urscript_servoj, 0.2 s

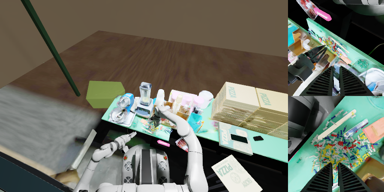R joints 14 -14 -129 -57 34 -11 61, 626 -106 40, 6 3 -100, 92 37 7, 14. L joints 102 44 -14 -137 68 -47 -37, 483 115 160, 66 -54 -52, 16 78 -61, 15. Camera -47 35 1247, 68 -1 -73, -1 -100 1
servoj([0.2523, -0.2471, -2.2512, -1.0030, 0.5995, -0.1897, 1.0609]) # right
rq_move(226) # right
servoj([1.7780, 0.7692, -0.2498, -2.3841, 1.1800, -0.8162, -0.6441]) # left
rq_move(224) # left

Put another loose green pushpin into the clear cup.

servoj([0.2435, -0.2440, -2.2530, -0.9985, 0.5940, -0.1876, 1.0505]) # right
rq_move(223) # right
rq_move(223) # left
